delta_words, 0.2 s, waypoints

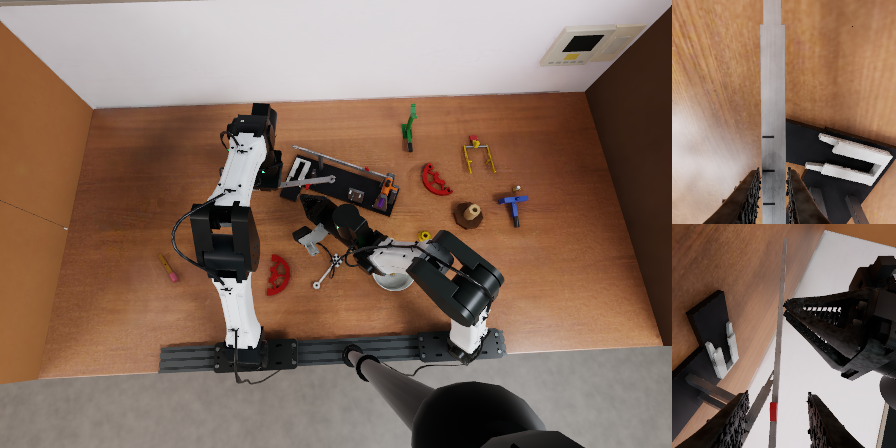R -71 826 335, -69 30 66, -38 -92 3, 31. L -166 853 394, 0 100 0, 5 0 100, 13. Camera 949, 0 95 31, 100 0 0

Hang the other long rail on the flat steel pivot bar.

R left 6 up 4 away 8 tipaway 1 cw 1 open 1 L right 13 up 17 near 15 tipnear 1 ccw 4 tipright 2 close 13
